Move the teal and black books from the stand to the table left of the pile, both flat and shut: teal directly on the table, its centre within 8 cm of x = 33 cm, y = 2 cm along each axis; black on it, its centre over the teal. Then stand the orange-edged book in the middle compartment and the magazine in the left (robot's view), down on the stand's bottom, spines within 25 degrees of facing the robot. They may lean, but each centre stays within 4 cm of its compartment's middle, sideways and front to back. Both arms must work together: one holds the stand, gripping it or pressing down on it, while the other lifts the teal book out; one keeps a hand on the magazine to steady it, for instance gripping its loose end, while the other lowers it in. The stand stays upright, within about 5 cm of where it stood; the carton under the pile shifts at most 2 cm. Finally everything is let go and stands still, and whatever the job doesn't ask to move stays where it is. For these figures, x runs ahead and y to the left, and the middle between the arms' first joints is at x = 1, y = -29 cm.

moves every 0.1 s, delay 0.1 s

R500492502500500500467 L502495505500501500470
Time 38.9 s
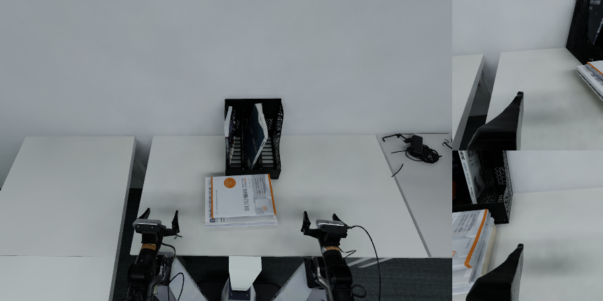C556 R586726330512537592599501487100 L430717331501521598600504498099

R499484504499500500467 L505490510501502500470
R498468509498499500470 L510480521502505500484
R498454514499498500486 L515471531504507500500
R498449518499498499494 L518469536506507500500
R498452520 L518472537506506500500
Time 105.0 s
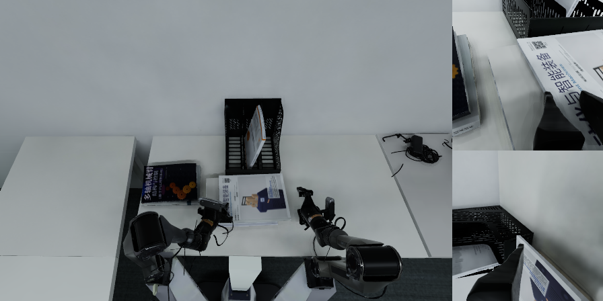C556 R569744350488564576512577437099 L486740348530546584595489472035

hold
hold
hold
R493502499501497500500
R485505497501494500500
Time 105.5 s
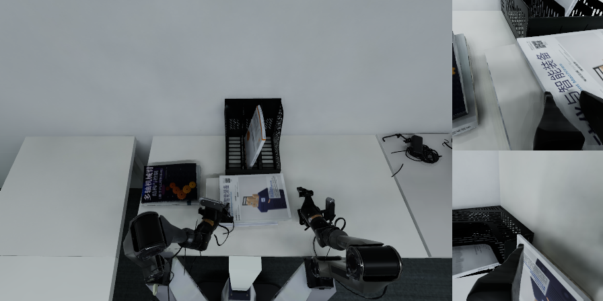C556 R569744350488564576512577437099 L486740348530546583595488472035

R472507493501488501500
R462508491502484501500
R471505493501488500500
R473502493501488500500
R472501491501488500500
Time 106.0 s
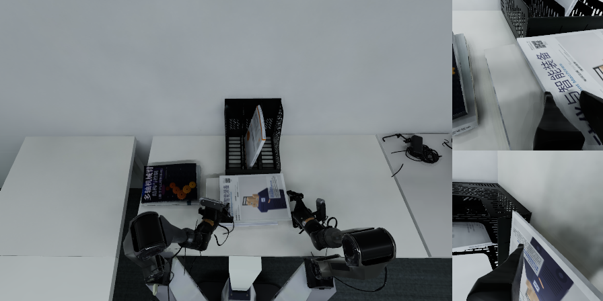C556 R559747347476562575520578441099 L486740348530546583595488472035

R474501491500488500500
R478501492500490500500
R487498495501494500487 L497497499
R492495497502497501487 L494495499
R496486499504498502474 L485485500501500499500
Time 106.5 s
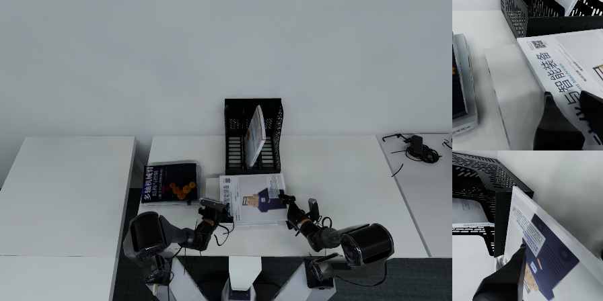C556 R551747345467562571527578444090 L486740348531547583595488471035

R498477500507499504480 L475476502503500499500
R498475500507499504472 L467468506506499498512
R496474502508499505480 L464465508509499499512
R496474504508499505491 L464464509510499499506
R496479505507500504500 L474474507508499499500
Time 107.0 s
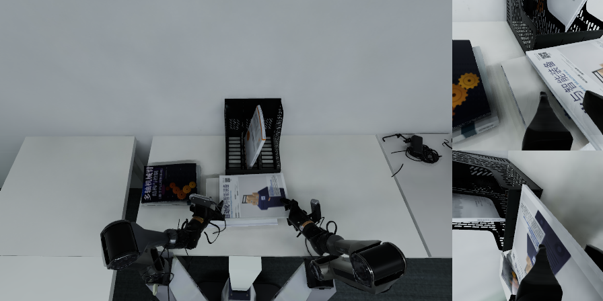C556 R551741344465556575525583450049 L478731348533543584594486470046

R497479504507500504481 L474475508509500499511
R497478504507500504481 L471472510510500499511
R497474504508500505490 L467466512512500498505
R496479504506499504500 L476474508510500499500
R496477503507499504485 L477475507510500498500
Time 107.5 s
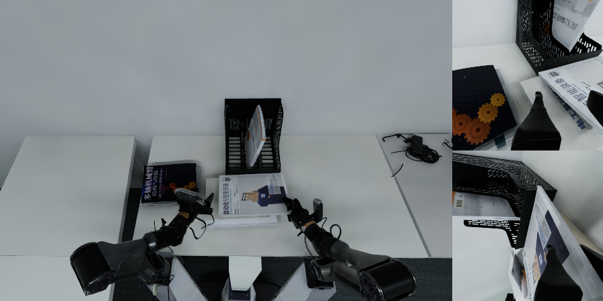C556 R551735344464549579522587456030 L468719353535533588594488467057

R497472504508499504486 L474472508511499498500
R497472504508499504478 L477476507509499497500
R497477504507499504484 L484482504507500498500
R497482504505499502492 L491489502505500498500
R497485504505499499492 L495492500504500498500
